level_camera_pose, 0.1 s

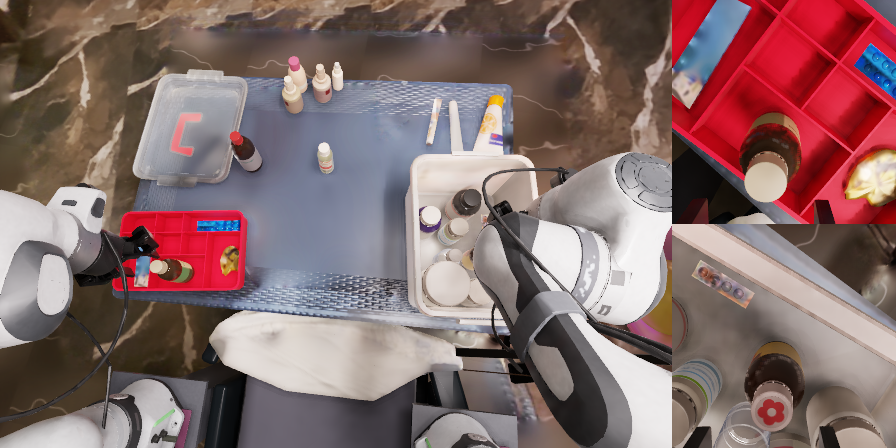R 298 678 123, 1 100 -1, 49 -1 -87, 55. L -411 668 95, 0 100 0, 78 0 62, 55. Camera 862, -4 97 25, 100 4 0
R575670281501600499549499413055 L397667274500600500578500562055

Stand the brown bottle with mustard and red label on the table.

R575673281501600500547500412055
